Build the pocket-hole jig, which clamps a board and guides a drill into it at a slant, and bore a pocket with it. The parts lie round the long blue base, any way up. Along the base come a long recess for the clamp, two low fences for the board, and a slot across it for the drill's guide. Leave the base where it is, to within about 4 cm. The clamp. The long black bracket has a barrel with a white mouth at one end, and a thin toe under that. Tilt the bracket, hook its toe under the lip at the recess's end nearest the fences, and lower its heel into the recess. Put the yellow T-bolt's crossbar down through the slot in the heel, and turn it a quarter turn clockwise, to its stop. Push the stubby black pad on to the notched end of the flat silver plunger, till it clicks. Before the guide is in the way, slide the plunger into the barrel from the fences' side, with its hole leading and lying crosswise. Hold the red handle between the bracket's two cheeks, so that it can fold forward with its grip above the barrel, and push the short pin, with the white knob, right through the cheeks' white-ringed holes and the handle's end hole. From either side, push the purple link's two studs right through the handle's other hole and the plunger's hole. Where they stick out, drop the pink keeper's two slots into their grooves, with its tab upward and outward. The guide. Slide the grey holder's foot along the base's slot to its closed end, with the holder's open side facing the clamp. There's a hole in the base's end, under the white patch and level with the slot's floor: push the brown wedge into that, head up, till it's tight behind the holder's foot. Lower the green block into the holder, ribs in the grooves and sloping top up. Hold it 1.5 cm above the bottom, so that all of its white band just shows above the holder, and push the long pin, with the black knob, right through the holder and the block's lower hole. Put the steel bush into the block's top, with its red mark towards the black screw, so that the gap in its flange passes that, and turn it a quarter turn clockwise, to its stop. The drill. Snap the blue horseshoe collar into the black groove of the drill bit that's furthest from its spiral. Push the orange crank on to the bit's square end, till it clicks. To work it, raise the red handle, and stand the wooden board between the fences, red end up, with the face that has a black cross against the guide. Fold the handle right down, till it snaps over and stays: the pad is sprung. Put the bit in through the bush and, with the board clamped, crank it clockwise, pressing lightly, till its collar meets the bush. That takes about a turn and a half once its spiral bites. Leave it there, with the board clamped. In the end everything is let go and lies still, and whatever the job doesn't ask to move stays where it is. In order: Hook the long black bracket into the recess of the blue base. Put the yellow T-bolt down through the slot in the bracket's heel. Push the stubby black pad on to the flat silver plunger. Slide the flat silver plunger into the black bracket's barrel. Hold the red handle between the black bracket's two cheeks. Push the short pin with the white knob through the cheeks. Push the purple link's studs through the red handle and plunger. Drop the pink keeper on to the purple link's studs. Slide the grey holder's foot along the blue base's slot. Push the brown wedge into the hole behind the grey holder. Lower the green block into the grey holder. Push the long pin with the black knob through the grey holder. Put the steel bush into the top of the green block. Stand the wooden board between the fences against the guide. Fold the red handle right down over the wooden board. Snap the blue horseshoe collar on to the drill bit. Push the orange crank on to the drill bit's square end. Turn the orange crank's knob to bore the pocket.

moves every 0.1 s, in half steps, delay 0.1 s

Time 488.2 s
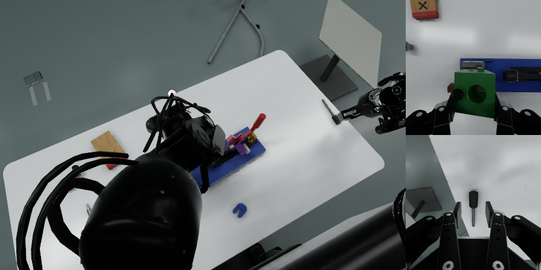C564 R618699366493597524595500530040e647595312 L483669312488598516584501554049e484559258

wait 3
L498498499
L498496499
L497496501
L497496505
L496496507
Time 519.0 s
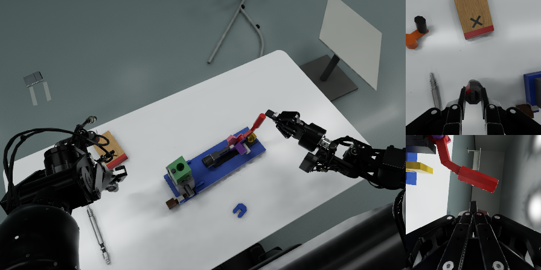C564 R547677358422510562511599498000e645644289 L437680303498599516590494543025e455574250

L556452512501468491490
L554458511501468494490
L554460511501468494490
L556460512500468493490
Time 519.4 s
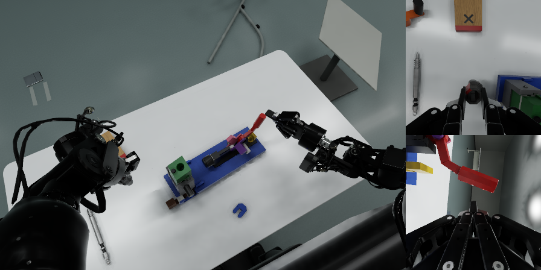C564 R547677358422510562511599498000e645644289 L449672306501599517576488564025e461566250

L554462511500468493490
L554466511501468494490
L555470509501468494490
L557472510500468493490
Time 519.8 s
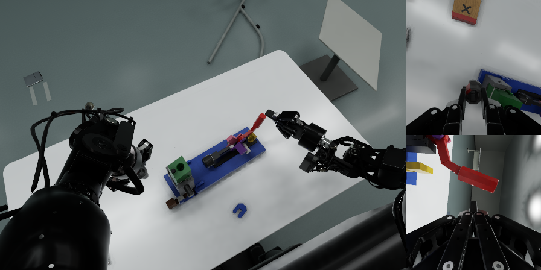C564 R547677358422510562511599498000e645644289 L460665308503598517556484581025e468560250

L558474511498468492490
L554480511500470493490e556478512
L548486510501474494490e557480513
L532490505498480499490
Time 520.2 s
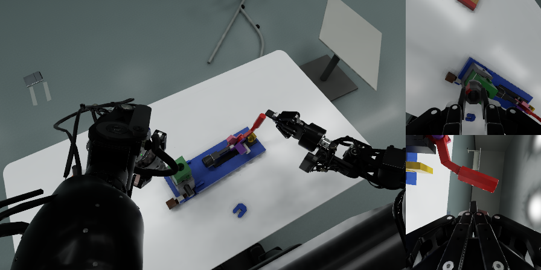C564 R547677358422510562511599498000e645644289 L471661310505598518535481592025e475556251

L527498505498486499490
L525506505499490497490
L520508505499492497490
L517508503499492497490e522502511
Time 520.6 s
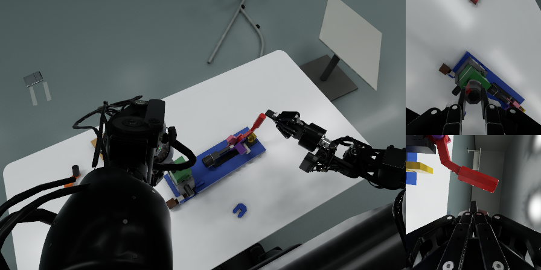C564 R547677359422510562511599498000e645644289 L476661311505598518527481595025e480555253

L515508502499492497490e522502511
L512506503
L512506503500494500490
L514506504498494499490
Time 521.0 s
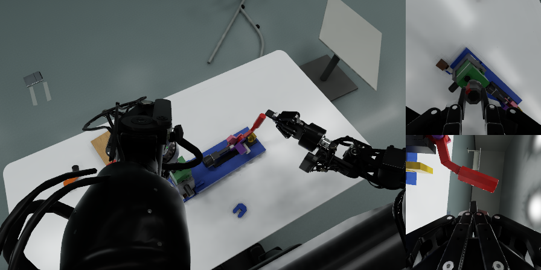C564 R547677359422510562511599498000e645644289 L479662311506598518521481596025e483555254

L509504501
L503504502
hold
hold
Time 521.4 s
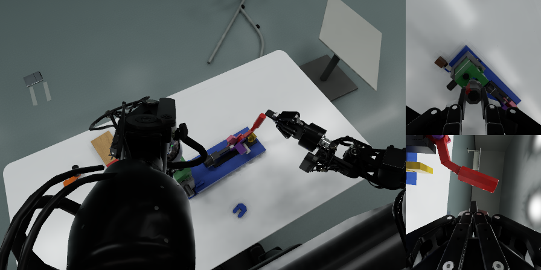C564 R547677359422510562511599498000e645644289 L480663312506598518521482596025e483556255

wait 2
L502504501503498499490
L502508501
L503510499
L501510503
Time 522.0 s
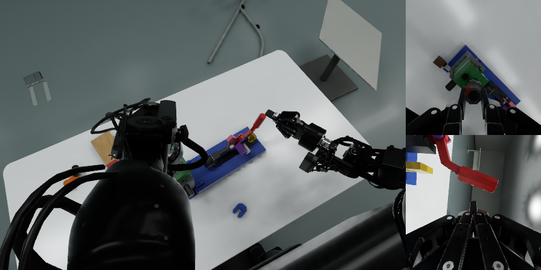C564 R547677359422510562511599498000e645644289 L480664312506598518520481596025e483556255

L501510503
L502510501
L502506501
hold
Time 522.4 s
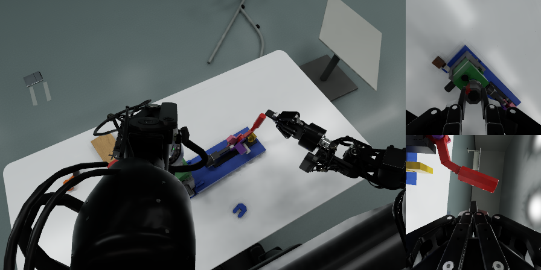C564 R547677359422510562511599498000e645644289 L481665312506598519519481596025e483557256

hold
hold
L502508501
L503514502
L503516502
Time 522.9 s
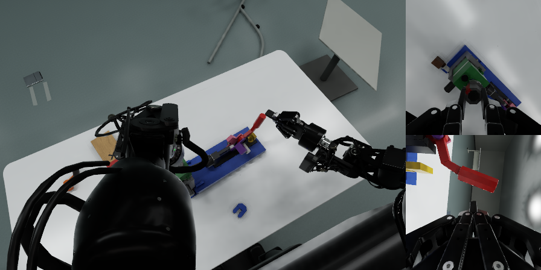C564 R547677359422510562511599498000e645644289 L481667312506598519519480596025e483558257

L503514502
L503514502
L502510501e484506500
L502508501e482506499
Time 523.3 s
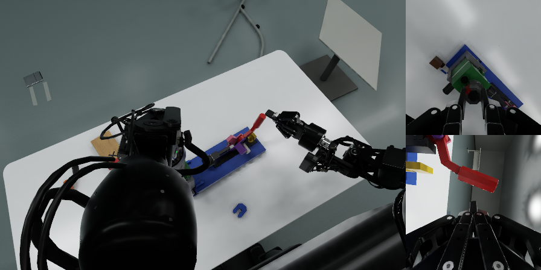C564 R547677359422510562511599498000e645644289 L481669313505598519520481596025e483559258

L503508502
L502506501
hold
hold
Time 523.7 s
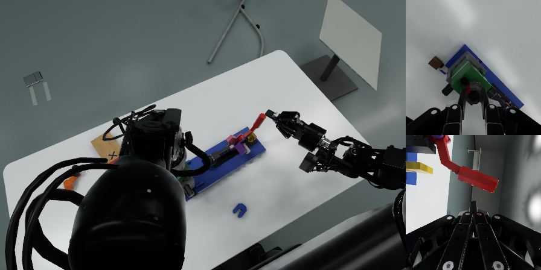C564 R547677359422510562511599498000e645644289 L482670313506598519519481596025e481560258

hold
L502504501
L502506501
L502508501
L502508501
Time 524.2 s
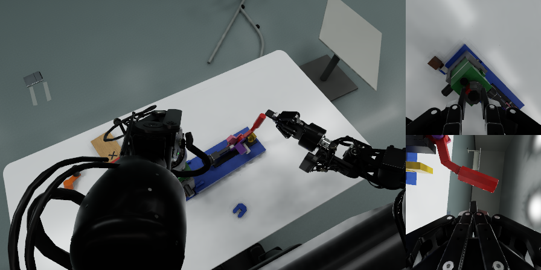C564 R547677359422510562511599498000e645644289 L482671313506598519519480596025e481561259

L502504501
Le490502497
Le490502497
hold
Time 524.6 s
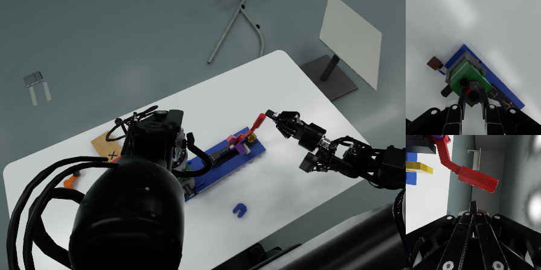C564 R547677359422510562511599498000e645644289 L482672313506598519520480596025e481561259

hold
hold
L501502498504514500490
L501504498508528502490
L501504498508532502490
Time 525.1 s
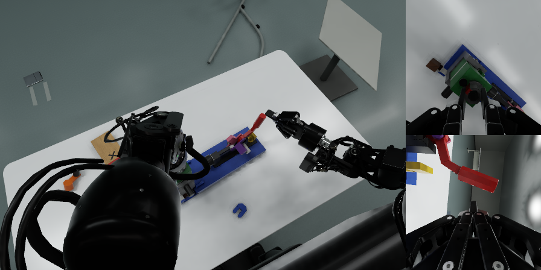C564 R547677359422510562511599498000e645644289 L482672313507598521530478593025e480561258

L501504498507532504490
L501504498507532504490
L499502497505532503490e476504493
L499502497505530503490e471504490
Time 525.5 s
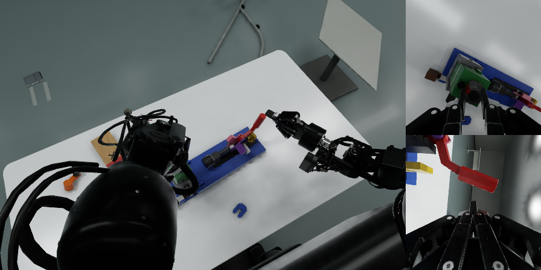C564 R547677359422510562511599498000e645644289 L482672313509597524553475581025e479560257

L501504498508530502490
L501504498507532504490
L499504497505530503490
L499504497503516502490
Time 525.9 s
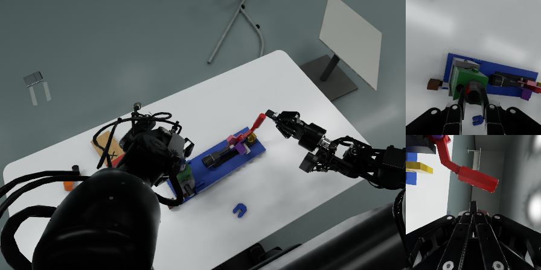C564 R547677359422510562511599498000e645644289 L482672313512596526571473565025e475560256

L499504497
L499502497
hold
hold
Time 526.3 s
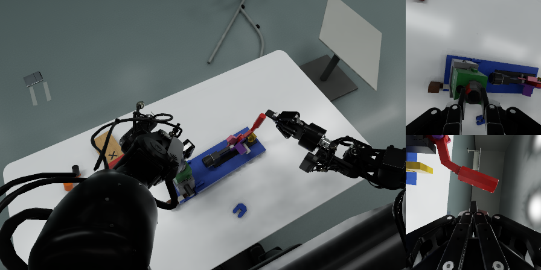C564 R547677359422510562511599498000e645644289 L482672313512596527572473564025e474561255

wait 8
L499502497502514501490
L499502497505528503490
L499502497507532504490
L499502497507532504490
L499502497507532504490
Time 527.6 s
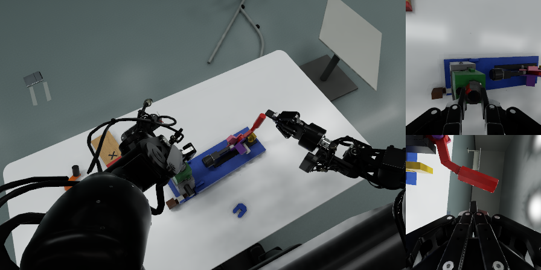C564 R547677359422510562511599498000e645644289 L482672313515595528586473544025e473561255

L499502497507532504490
L499502497507534504490
L498502499505534503490e475510492
L498502499505532503490e474512494
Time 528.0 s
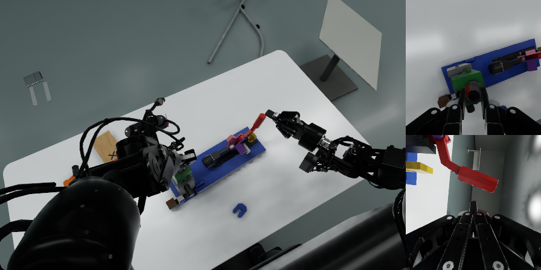C564 R547677359422510562511599498000e645644289 L482672313519594529595475519025e470562254

L499502497508530502490
L499502497508532502490
L498502499507532504490
L498502499507532504490
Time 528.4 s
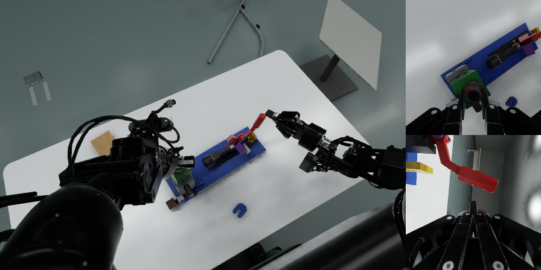C564 R547677359422510562511599498000e645644289 L482672313524593529597477494025e466564253

L498502499507532504490
L498502499507532504490
L498502499507532504490
L499502497503518502490
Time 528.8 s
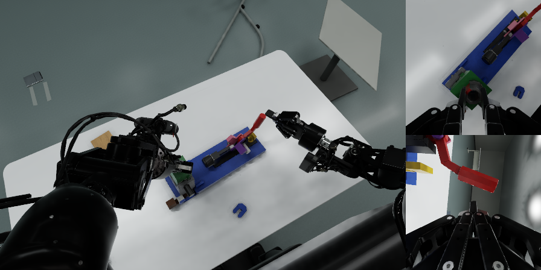C564 R547677359422510562511599498000e645644289 L482672313527592527593481469025e465565253

hold
Le490506497
Le490506497
hold
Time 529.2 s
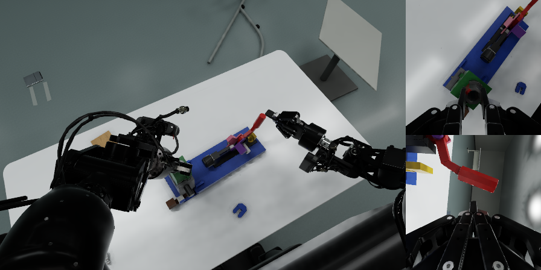C564 R547677359422510562511599498000e645644289 L482672313528592527593482467025e464565253

hold
hold
L498502499502510501490
L498502499503520502490
L498502499503514502490
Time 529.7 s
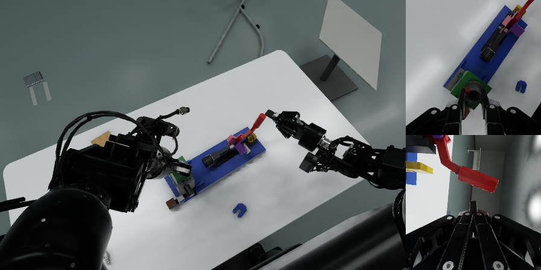C564 R547677359422510562511599498000e645644289 L482672313529592526590483460026e463566253

hold
hold
hold
L500502500499500502514
